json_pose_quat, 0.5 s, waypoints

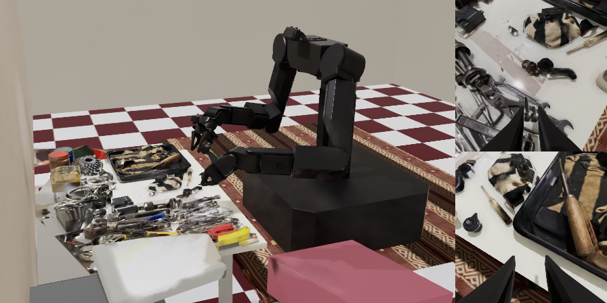R 422 -189 79, 61 36 -70, 50 -86 0, 34. L 492 152 79, 48 -55 -69, -76 -65 -1, 15. Camera 994 1746 803, -32 -88 -34, -94 34 0
{"right": {"position": [0.422, -0.189, 0.079], "rotation": [0.102, -0.891, -0.240, -0.371], "gripper": 0.034}, "left": {"position": [0.492, 0.152, 0.079], "rotation": [0.162, 0.833, -0.386, 0.360], "gripper": 0.015}}

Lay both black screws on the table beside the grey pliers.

{"left": {"position": [0.420, 0.179, 0.043], "rotation": [0.229, 0.741, -0.546, 0.315], "gripper": 0.010}}
